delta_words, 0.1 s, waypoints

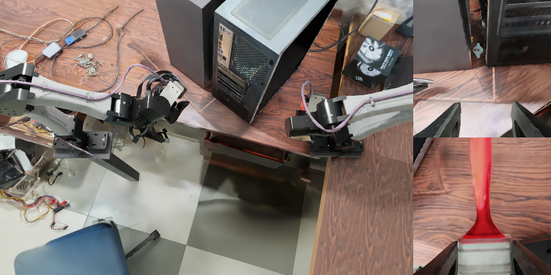R 337 878 339, 5 91 41, 98 3 -19, 43. L -90 822 399, 60 55 59, 70 0 -71, 41. Camera 979, -1 95 30, 100 1 0

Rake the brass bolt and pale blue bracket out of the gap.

R left 15 up 20 near 47 ccw 15 tipright 2 close 6 L left 13 up 4 near 31 tipaway 1 cw 11 tipright 2 close 1
